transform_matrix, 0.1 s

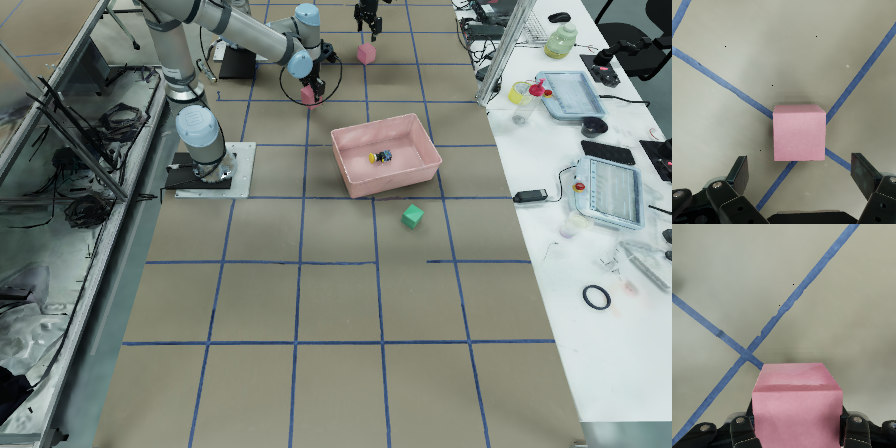R 331 -60 76, -1 0 -100, 65 -76 0, 58. L 553 271 109, 0 0 -100, 60 -80 0, 88. Camera 419 -1153 984, 0 50 -87, 100 0 0
right matrix: 0.760 0.650 -0.007 0.331 0.650 -0.760 -0.001 -0.060 -0.006 -0.004 -1.000 0.076; gripper: 0.058
left matrix: 0.801 0.599 0.003 0.553 0.599 -0.801 -0.001 0.271 0.002 0.002 -1.000 0.109; gripper: 0.088

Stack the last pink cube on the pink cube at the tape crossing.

right matrix: 0.761 0.649 -0.005 0.332 0.649 -0.761 0.000 -0.059 -0.003 -0.003 -1.000 0.079; gripper: 0.018
